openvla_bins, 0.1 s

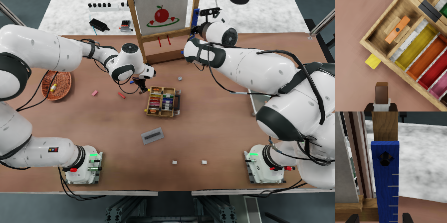R 172 -483 826, -18 -60 78, 97 -22 5, 46. L -162 -142 955, 2 38 92, 58 75 -32, 16. Camera 928, -1 -36 -93

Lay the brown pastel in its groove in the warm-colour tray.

128 128 128 128 128 128 131 134 135 125 128 133 141 0
